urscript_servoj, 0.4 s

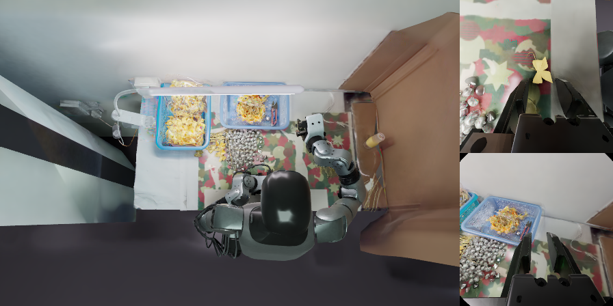R joints -49 -41 8 -25 91 64 -49, 353 -93 183, 82 26 -51, 30 -95 -1, 22. L joints -9 26 -42 -42 39 58 -68, 136 2 11, 5 -60 -80, -100 -8 -1, 41. Camera 2 133 1129, 22 2 -98, 8 -100 0
servoj([-0.8607, -0.7182, 0.1345, -0.4387, 1.5895, 1.1183, -0.8506]) # right
rq_move(185) # right
servoj([-0.1635, 0.4504, -0.7355, -0.7331, 0.6878, 1.0190, -1.1955]) # left
rq_move(128) # left

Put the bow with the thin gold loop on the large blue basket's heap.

rq_move(188) # right
servoj([-0.1540, 0.4320, -0.7229, -0.7097, 0.6702, 0.9938, -1.1835]) # left
rq_move(151) # left
